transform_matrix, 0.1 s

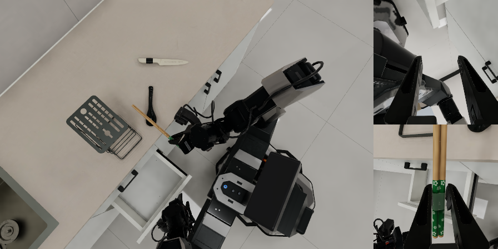R 272 -46 75, 71 39 -59, 2 -85 -53, 14. L 139 125 -120, 18 -51 -84, 83 -37 41, 43. Camera 174 37 802, 11 -20 -97, -88 -47 0
right matrix: 0.709 0.025 0.705 0.272 -0.359 -0.848 0.390 -0.046 0.608 -0.529 -0.592 0.075; gripper: 0.014
left matrix: 0.520 0.835 0.181 0.139 0.775 -0.372 -0.511 0.125 -0.360 0.406 -0.840 -0.120; gripper: 0.043

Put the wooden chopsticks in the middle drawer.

right matrix: 0.694 0.051 0.718 0.239 -0.460 -0.736 0.497 -0.030 0.553 -0.675 -0.487 0.079; gripper: 0.000
left matrix: 0.660 0.731 0.175 0.148 0.611 -0.386 -0.691 0.099 -0.438 0.563 -0.701 -0.073; gripper: 0.042
